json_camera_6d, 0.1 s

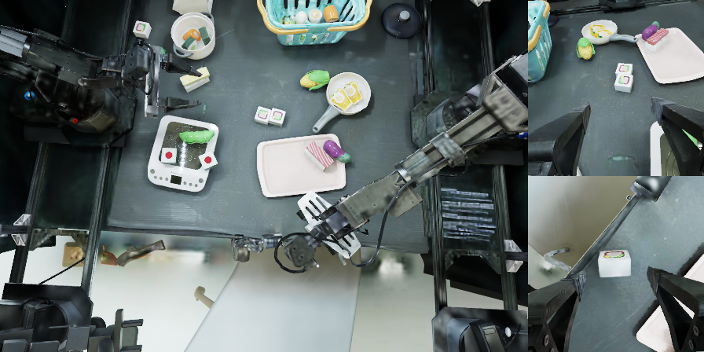R 123 125 723, -14 31 94, -64 -75 15, 60. L -153 -200 703, 95 5 32, 0 99 -14, 60. Camera 794, 0 -20 -98
{"right": {"position": [0.123, 0.125, 0.723], "rotation": [-0.752, 0.586, -0.302, -0.645, -0.750, 0.149], "gripper": 0.060}, "left": {"position": [-0.153, -0.200, 0.703], "rotation": [0.320, -0.135, -0.938, -0.004, 0.990, -0.143], "gripper": 0.060}}

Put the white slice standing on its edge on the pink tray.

{"right": {"position": [0.123, 0.130, 0.741], "rotation": [-0.753, 0.585, -0.299, -0.643, -0.751, 0.150], "gripper": 0.060}, "left": {"position": [-0.153, -0.200, 0.703], "rotation": [0.319, -0.134, -0.938, -0.004, 0.990, -0.143], "gripper": 0.060}}
